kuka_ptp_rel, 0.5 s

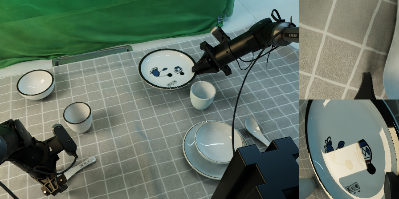R joints -7 124 -82 54 52 -20, 457 -192 70, 25 69 -68, -24 -64 -73, 9. L joints 1 87 -35 -13 40 79, 227 265 27, 5 -14 -99, -93 -38 1, 61. Camera -92 109 661, 61 -16 -77, -26 -97 0

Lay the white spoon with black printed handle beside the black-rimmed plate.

R: GRIP(0.0)
L: PTP_REL {A1 -0.11, A2 0.10, A3 0.05, A4 -0.07, A5 -0.18, A6 -0.04}
L: GRIP(60.5)
